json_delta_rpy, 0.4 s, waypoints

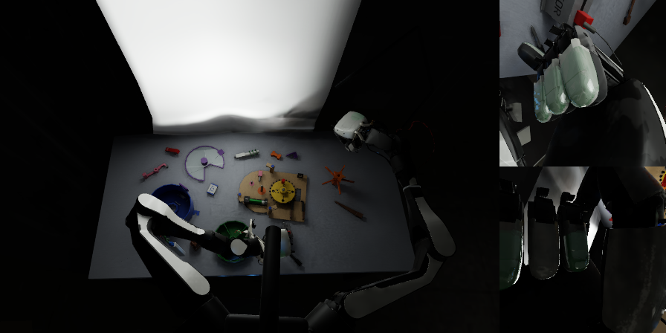R 539 -273 209, -25 34 -91, -82 -57 1, 0, tips 44 82 60, 46 61 67, 19 76 -1, 32 72 -13, 47 73 -29. L 175 -28 40, -21 -7 -98, 34 -94 -1, 21, tips 15 -94 65, 20 -50 71, 9 -76 -4, 27 -74 -14, 44 -77 -30. Camera -31 42 1209, 42 2 -91, 5 -100 0

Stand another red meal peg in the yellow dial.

{"right": {"rotation": {"roll": 0.0, "pitch": -0.1, "yaw": 0.0}, "thumb": {"thumb_x": 0.4, "thumb_y": 0.5, "thumb_z": -0.1}, "index": {"index_x": -0.1, "index_y": 0.5, "index_z": -0.2}}, "left": {"position": {"x": 8.8, "y": 2.7, "z": -11.2}, "rotation": {"roll": -0.1, "pitch": -0.4, "yaw": 0.1}, "grip": 0.28, "thumb": {"thumb_x": 0.1, "thumb_y": 0.8, "thumb_z": -0.2}}}
